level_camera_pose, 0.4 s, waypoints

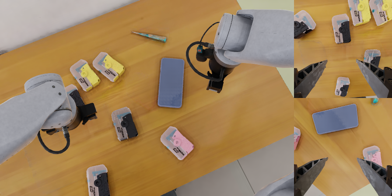R 196 904 318, -1 100 -1, 28 1 96, 77. L -194 902 171, 0 100 0, 94 0 35, 78. Camera 987, 0 96 27, 100 0 0
R549726329499600499528501596077 L451725293500600500594500535078

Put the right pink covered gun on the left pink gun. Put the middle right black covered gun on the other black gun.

R564730356500600500498500600078 L445729312500600500589500546078
